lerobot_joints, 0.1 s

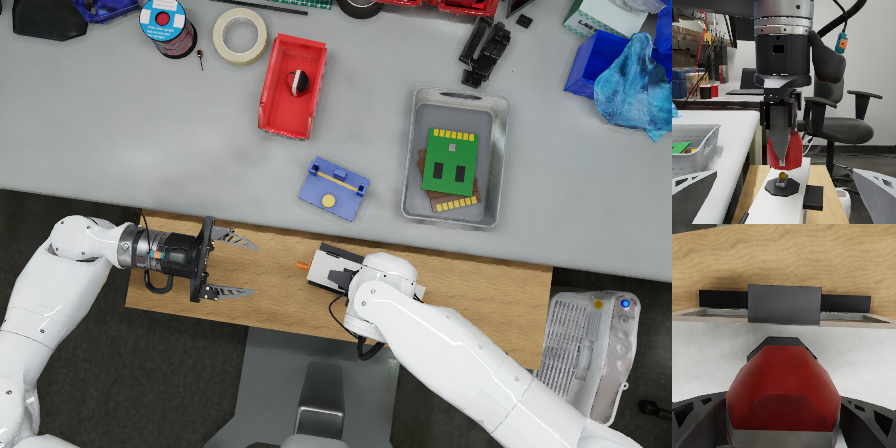R joints 42 -69 -36 -101 29 -20 68, 366 -43 84, 0 0 -100, 18 98 0, 46. L joints 0 -18 30 -80 -97 -30 -85, 368 159 139, 0 -100 0, -100 0 0, 67. Camera 419 25 1004, 6 1 -100, 15 -99 0
{"right_j1.pos": 41.8, "right_j2.pos": -68.6, "right_j3.pos": -36.5, "right_j4.pos": -101.4, "right_j5.pos": 29.1, "right_j6.pos": -20.0, "right_j7.pos": 67.6, "right_grip.pos": 60, "left_j1.pos": -0.2, "left_j2.pos": -18.1, "left_j3.pos": 30.4, "left_j4.pos": -79.8, "left_j5.pos": -96.9, "left_j6.pos": -30.1, "left_j7.pos": -85.2, "left_grip.pos": 88}

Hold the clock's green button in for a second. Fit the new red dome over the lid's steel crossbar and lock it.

{"right_j1.pos": 41.9, "right_j2.pos": -68.6, "right_j3.pos": -36.5, "right_j4.pos": -101.4, "right_j5.pos": 29.0, "right_j6.pos": -20.0, "right_j7.pos": 67.6, "right_grip.pos": 0, "left_j1.pos": 0.0, "left_j2.pos": -18.1, "left_j3.pos": 30.2, "left_j4.pos": -79.8, "left_j5.pos": -96.8, "left_j6.pos": -30.1, "left_j7.pos": -85.2, "left_grip.pos": 89}
